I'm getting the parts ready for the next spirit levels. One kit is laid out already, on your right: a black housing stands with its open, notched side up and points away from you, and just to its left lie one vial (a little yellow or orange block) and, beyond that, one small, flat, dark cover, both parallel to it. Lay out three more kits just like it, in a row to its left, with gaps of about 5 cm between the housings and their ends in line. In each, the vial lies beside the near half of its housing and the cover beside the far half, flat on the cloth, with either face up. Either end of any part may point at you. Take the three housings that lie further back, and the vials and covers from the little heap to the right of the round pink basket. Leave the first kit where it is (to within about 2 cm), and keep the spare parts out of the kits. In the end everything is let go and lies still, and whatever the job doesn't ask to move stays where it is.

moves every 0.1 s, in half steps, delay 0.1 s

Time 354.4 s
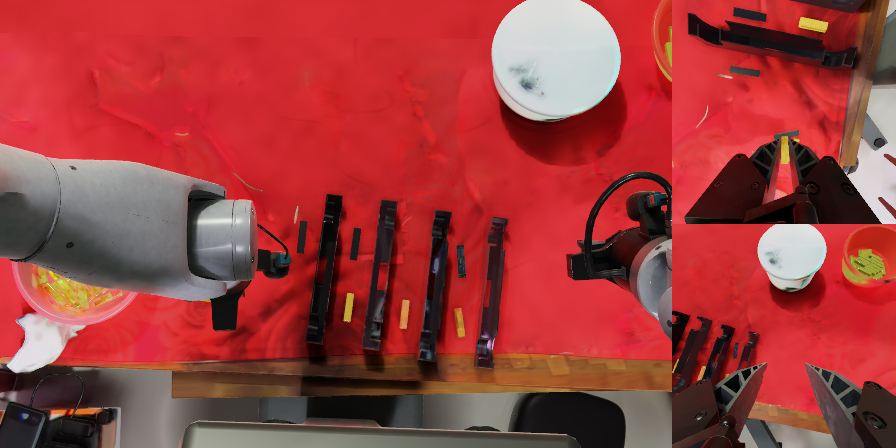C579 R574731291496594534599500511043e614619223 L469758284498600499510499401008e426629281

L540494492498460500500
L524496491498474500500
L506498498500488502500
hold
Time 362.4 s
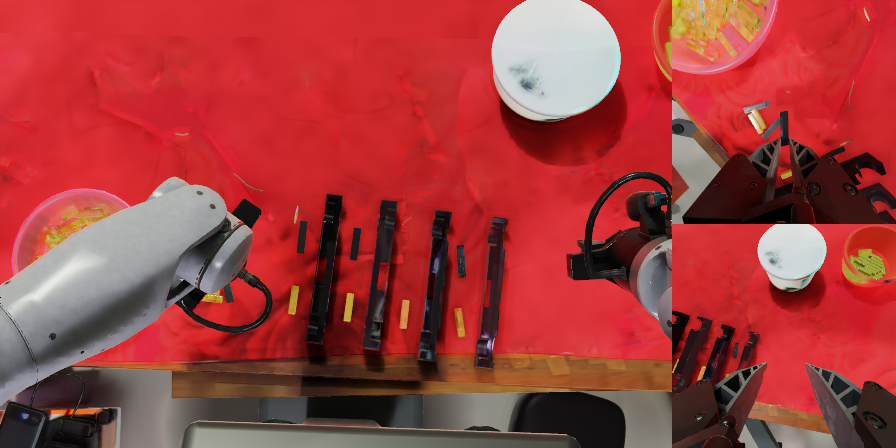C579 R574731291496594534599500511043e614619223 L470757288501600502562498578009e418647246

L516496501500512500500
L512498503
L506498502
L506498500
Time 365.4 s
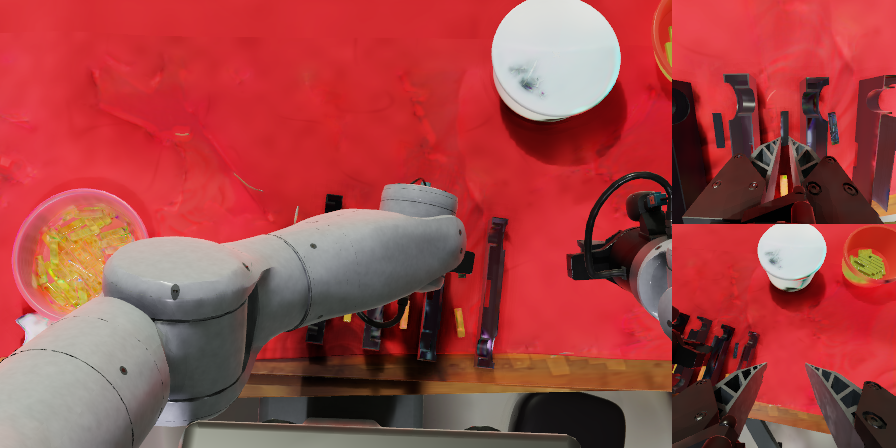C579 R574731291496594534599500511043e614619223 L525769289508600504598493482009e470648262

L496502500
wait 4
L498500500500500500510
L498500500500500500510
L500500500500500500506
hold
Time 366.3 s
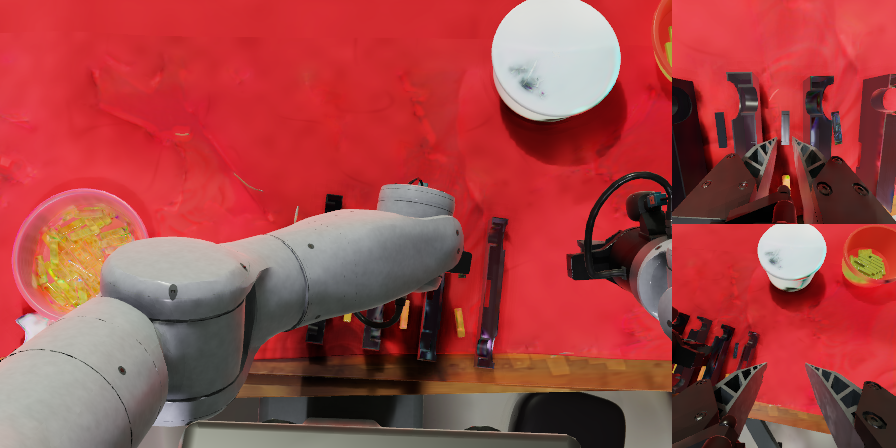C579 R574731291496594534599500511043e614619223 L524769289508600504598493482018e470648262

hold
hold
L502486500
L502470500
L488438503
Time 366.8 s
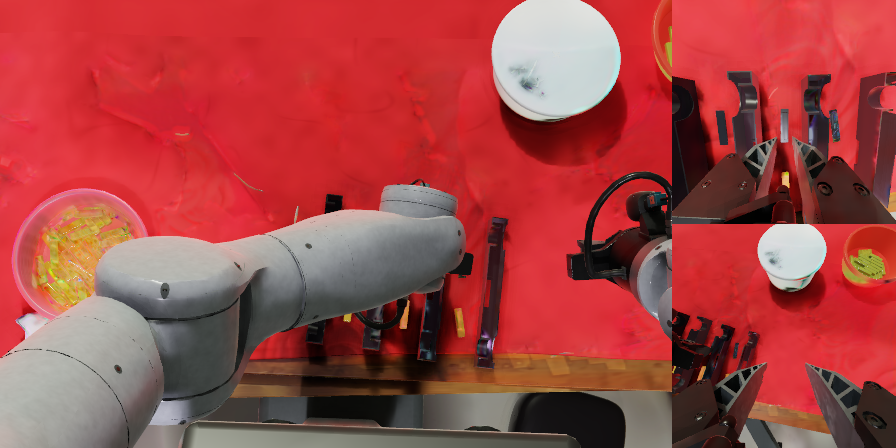C579 R574731291496594534599500511043e614619223 L525766288507600504598494481018e465648263

L476414505500502498500
L440418507500510500500
L408432508500516502500
L377458510500518504500
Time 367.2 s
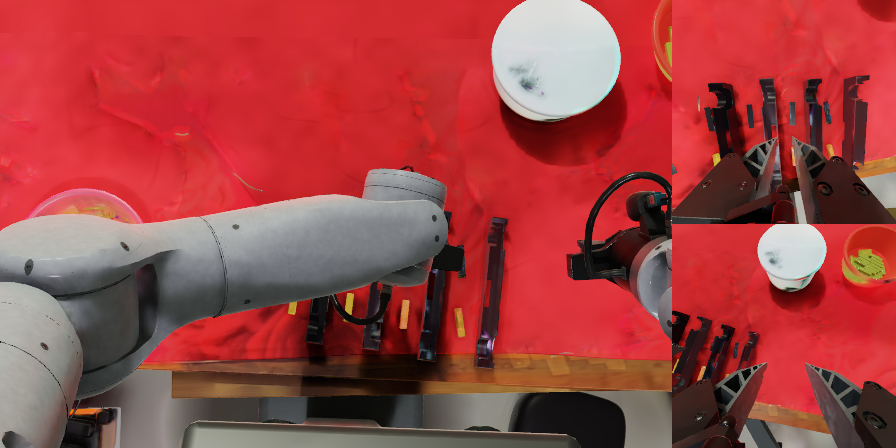C579 R574731291496594534599500511043e614619223 L514751288506600503597494475018e445647267

L367476510500520504500
L362484508500522506500e390466491
L362484506500522506500e399460485
L366484504498520504500
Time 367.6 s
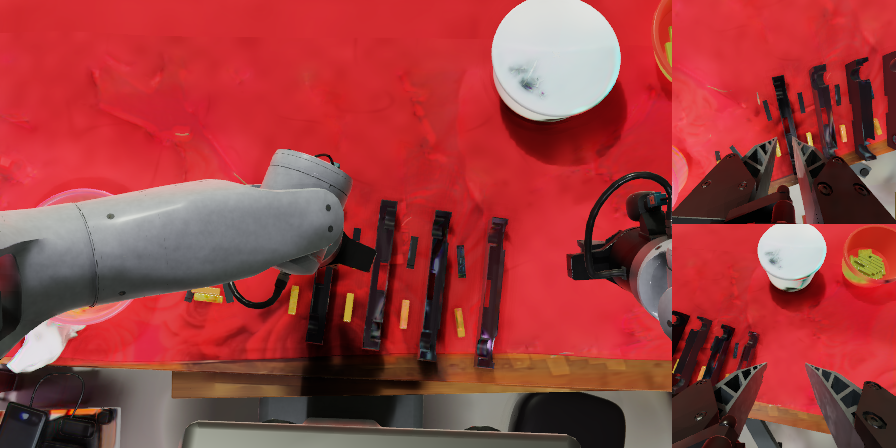C579 R574731291496594534599500511043e614619223 L488747290504600501591497460018e423640267

L362484506498520506500
L371484508500518506500
L382486505500516506500
L416490502500512504500
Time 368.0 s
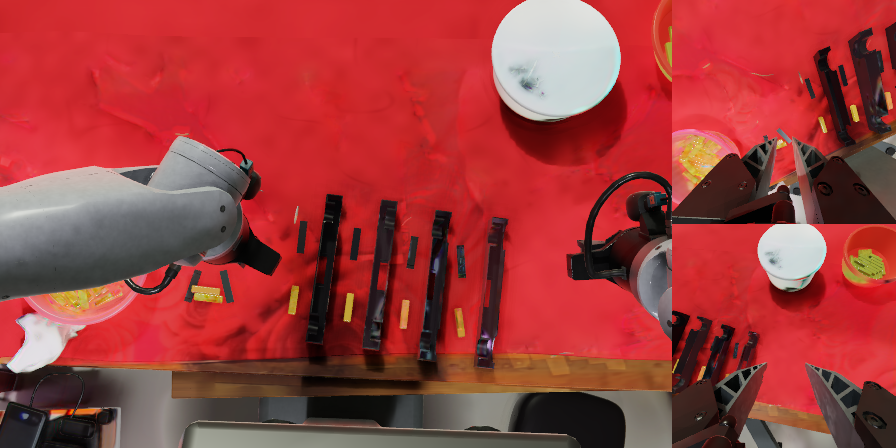C579 R574731291496594534599500511043e614619223 L463744290501600500585499447018e409631265

L444492503500506502500
L476496501
L490498502
hold
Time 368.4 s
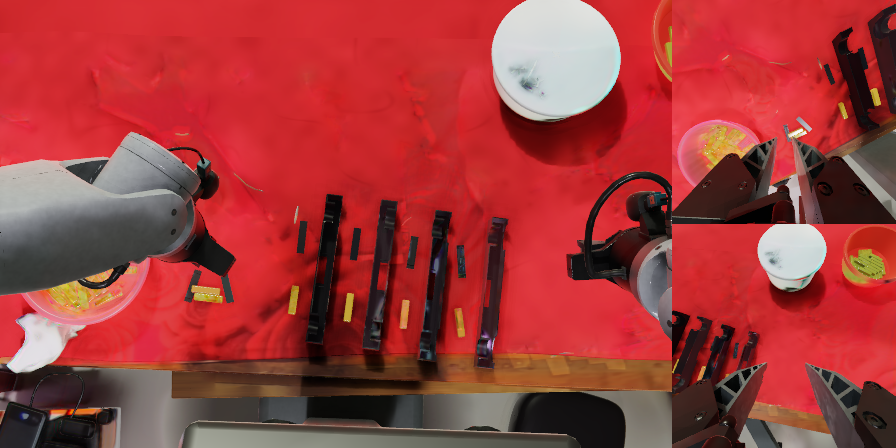C579 R574731291496594534599500511043e614619223 L456743291501600500583499445018e404627264

hold
hold
hold
hold
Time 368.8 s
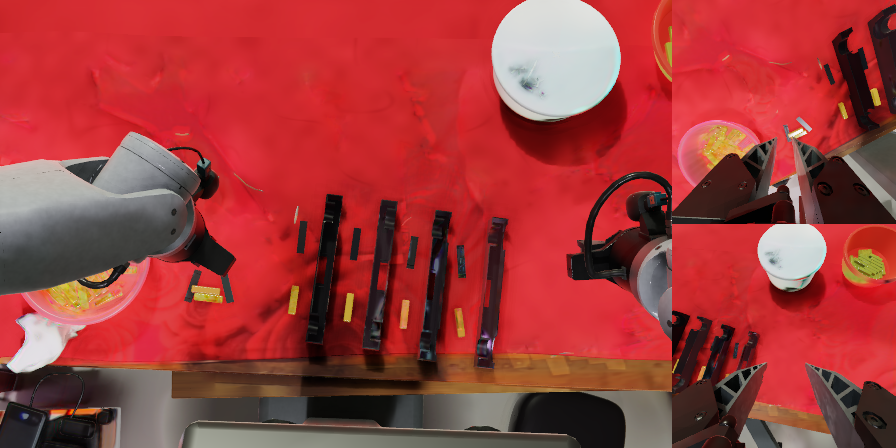C579 R574731291496594534599500511043e614619223 L456743291501600500583499445018e404627264

hold
hold
hold
hold
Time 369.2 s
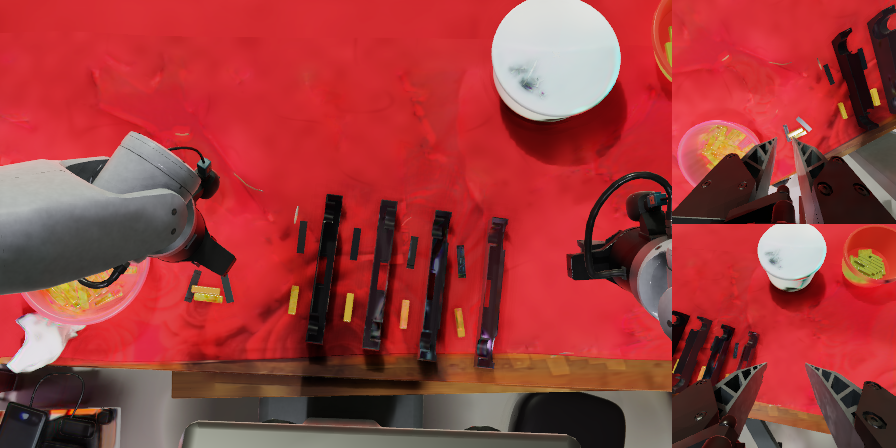C579 R574731291496594534599500511043e614619223 L457743291501600500583499445018e404627264

hold
hold
hold
hold
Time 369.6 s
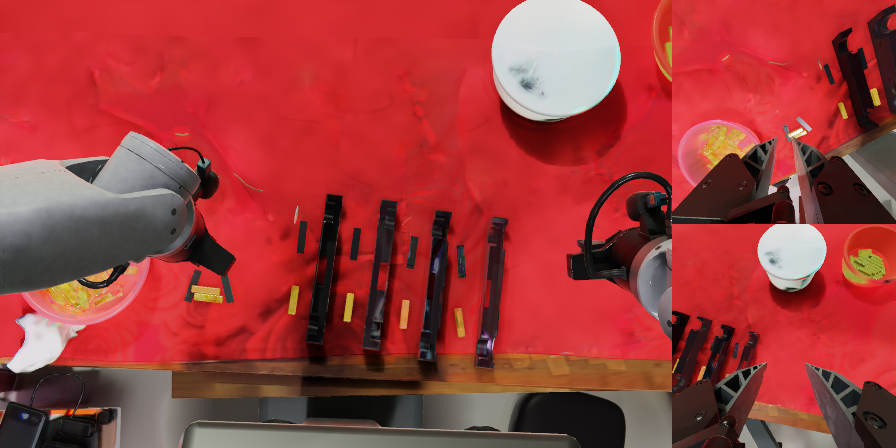C579 R574731291496594534599500511043e614619223 L456743291501600500583499445018e404627264

done
